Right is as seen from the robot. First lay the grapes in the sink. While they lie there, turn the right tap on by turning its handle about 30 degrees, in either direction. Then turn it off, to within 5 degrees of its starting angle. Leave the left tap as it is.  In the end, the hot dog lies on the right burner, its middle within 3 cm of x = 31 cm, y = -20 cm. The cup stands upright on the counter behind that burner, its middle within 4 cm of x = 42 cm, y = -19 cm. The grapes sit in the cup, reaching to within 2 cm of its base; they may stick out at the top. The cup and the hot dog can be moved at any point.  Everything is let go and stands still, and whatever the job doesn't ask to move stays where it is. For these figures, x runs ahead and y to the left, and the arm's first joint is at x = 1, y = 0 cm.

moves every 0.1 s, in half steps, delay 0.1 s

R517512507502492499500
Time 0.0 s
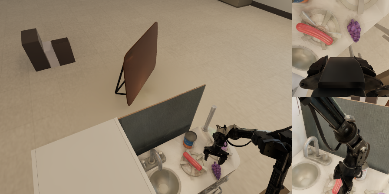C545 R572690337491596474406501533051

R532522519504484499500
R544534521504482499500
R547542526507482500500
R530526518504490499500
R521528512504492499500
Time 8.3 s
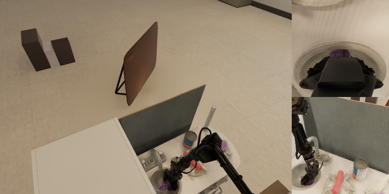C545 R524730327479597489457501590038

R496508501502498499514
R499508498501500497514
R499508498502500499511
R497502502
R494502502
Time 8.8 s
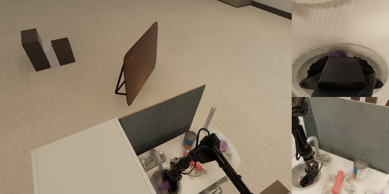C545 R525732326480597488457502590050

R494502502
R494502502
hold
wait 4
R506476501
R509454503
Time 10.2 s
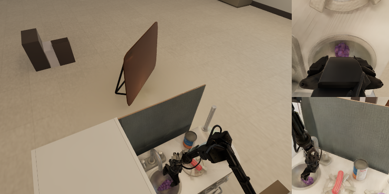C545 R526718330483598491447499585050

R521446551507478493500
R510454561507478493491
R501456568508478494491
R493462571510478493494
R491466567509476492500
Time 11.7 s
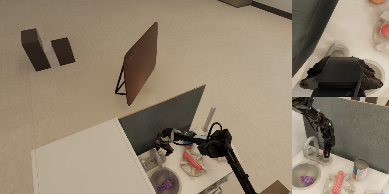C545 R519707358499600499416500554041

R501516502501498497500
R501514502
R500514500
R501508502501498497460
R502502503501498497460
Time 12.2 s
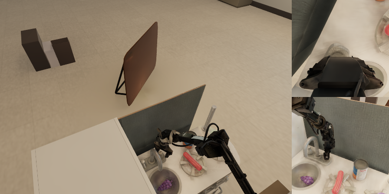C545 R519710358500600498415501553034

R503500501501498497475
R507500500501498497484
R506500498501498497484
R507502500499500496484
R506500501
R508502497
R506500501
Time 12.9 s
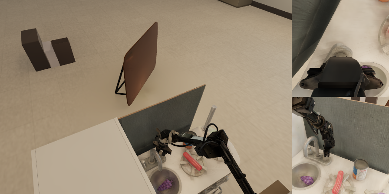C545 R518710358499600500415499552017

hold
R503500501500518500490
R502500499500538500490
R501500502500550500490
R499500503501556502490
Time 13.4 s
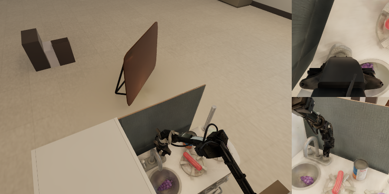C545 R518710358500600500425500566017

R497498502501552502490
R498500504501546502490
R497498502501526502490
R498500501501506502490
R498500504
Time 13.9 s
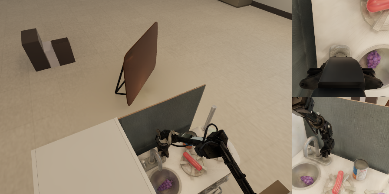C545 R518710358501600499452502588017

hold
R497498502501484502490
R497498502501464502490
R497500502501450502490
R497500502501446502490
R498498501501450502490
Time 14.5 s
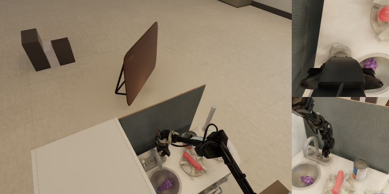C545 R518710358501600500430501572017

R498500501499454503490
R498500501499476503490
hold
R499500498500500500516
R499500498500500500516
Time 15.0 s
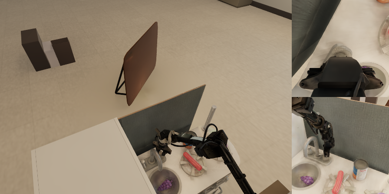C545 R518710358500600501414500551018

R499500498498500501513
hold
hold
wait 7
R504478502
R508456502
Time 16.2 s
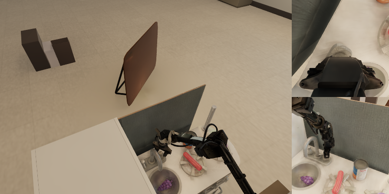C545 R518710358501600500414501551032

R523446506502496499500
R533442509503492501500
R552454512500494500500
R567466517501494497500
R575478517501492497500
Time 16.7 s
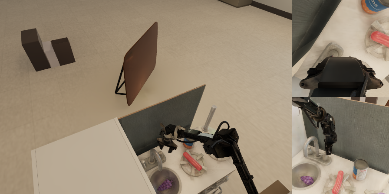C545 R525699358502600499410502544032

R577488517501492497500
R579492516501492497500
R580496518501492497500
R580498518501494497500
R580498518501494497500
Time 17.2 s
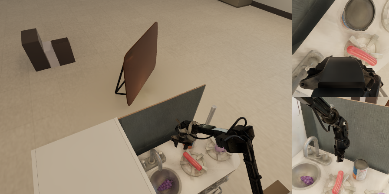C545 R543697360505600496406506533032

R580496518502492496500
R579496519503492498500
R581498515502492499500
R582498516502492496500
R582496516502492496500
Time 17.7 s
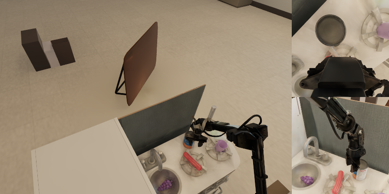C545 R561697363507600496403508523032

R579496516502492499500
R581500515502494496500
R578500514502494496500
R550500509
R545506508502498499500
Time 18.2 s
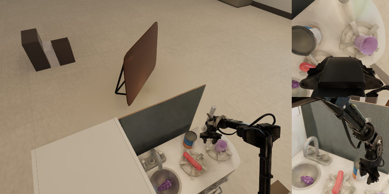C545 R579697366509599496402510514032

R543508509502494499500
R545508508503496498500
R536508507
R527512503
R521514505501498497500
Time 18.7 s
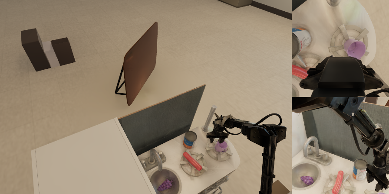C545 R587698367510599498401510510032

R521512505
R518512505
R517512507
R518510509503498501500
R517510507
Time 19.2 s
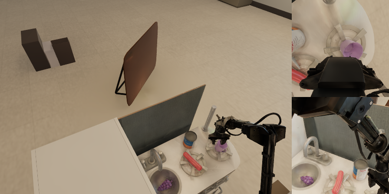C545 R590701366511599496401511508032

R513506505
R508502504
R505502507
R505500507
R503500505
R503502505
R503502505
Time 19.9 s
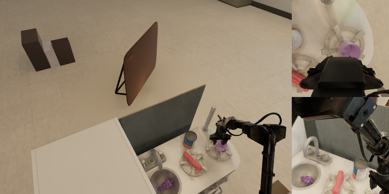C545 R591702367511599497401511508032

R502500503
hold
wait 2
R504514502
R506530501
R506542498
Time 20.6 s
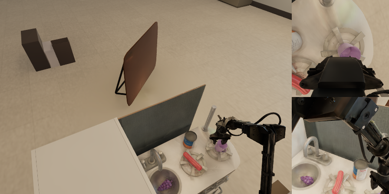C545 R592704368511599498401511508032

R506544498
R504528499
R503510501499500498468
R500500500499500498468
R499500498500500500482
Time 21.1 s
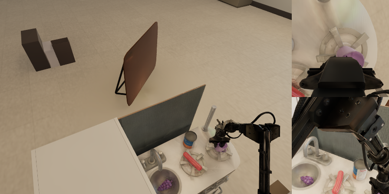C545 R592710368511599497401511506013

R509498499500502500495
R504498499500504500495
R505500497500502500495
R504470499
R504442499
R504456502
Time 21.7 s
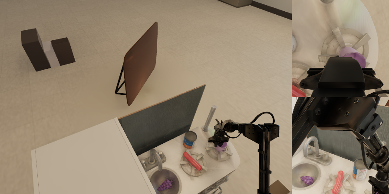C545 R593708368511599498401511507007

R498482501
R488502494
R487502492
R488502494
R487502495
R489502495
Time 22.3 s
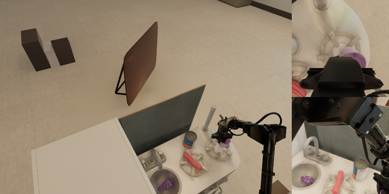C545 R595703369512599500401512509007

R495502496
R496500498
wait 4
R481502518
R466504538
R453504555
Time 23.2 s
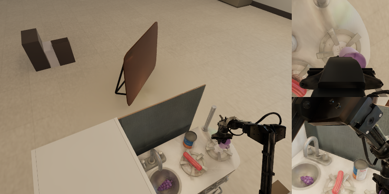C545 R594703370512599498401512508007

R442506557
R457506537
R460508537
R457508544
R463508538
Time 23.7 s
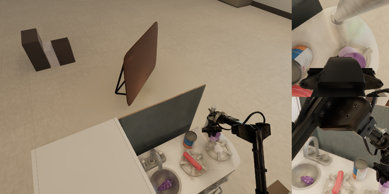C545 R585704381513599498401513507007

R466516528
R470520528
R471520525
R479512515
R485514510
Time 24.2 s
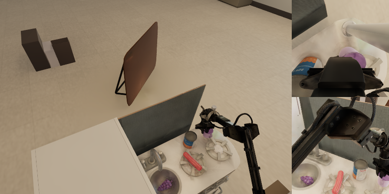C545 R579708388513599498401513506007

R488516508
R490516507
R491518504
R492514506
R489514505
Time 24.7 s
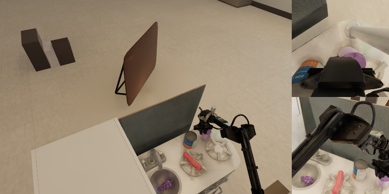C545 R578712388513599498401513506007

R490512507
R489508505501502502519
R492504503501504502519
R495500506503504501513
R493500505
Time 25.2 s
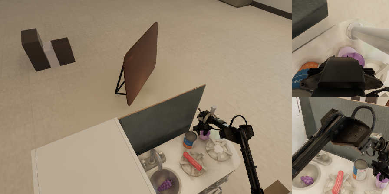C545 R577714389513599498401513507023

R492500506
R493500505
R494498502
hold
hold
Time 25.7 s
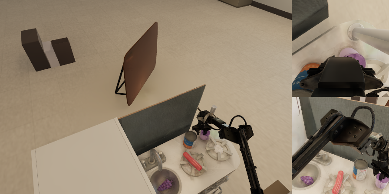C545 R577714389513599498401513507024

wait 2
R496478498
R493454497500496500500
R489438488501490502500
R486430480501484502500
R483438465499476503523
R480444458499472506523
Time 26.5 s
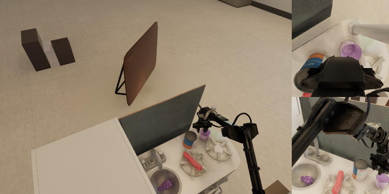C545 R574703386512599498401512501029

R478456450501470504512
R476468444501470504500
R473482436498470504500
R470488436501470504500
R471494433501468504500
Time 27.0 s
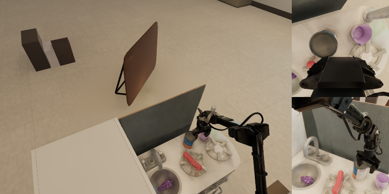C545 R568696372508600499403507476046

R472494432499468503500
R473504436498468504500
R475514439499470506500
R487508463499482503500
R491514472498484501500
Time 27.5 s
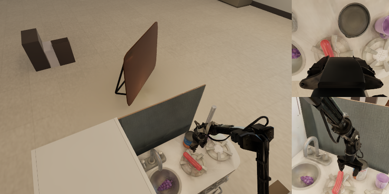C545 R561698356504600498412503453046

R490522475501482502500
R490526471499482503500
R494518477498486501500
R499518484500492500500
R499520488500492500500
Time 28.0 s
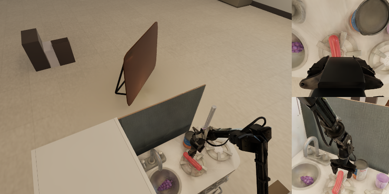C545 R558702352501600501418501443046

R500520486497492499500
R501518487497494499500
R499516488498494501500
R499516491500492500500
R501518487499492498500
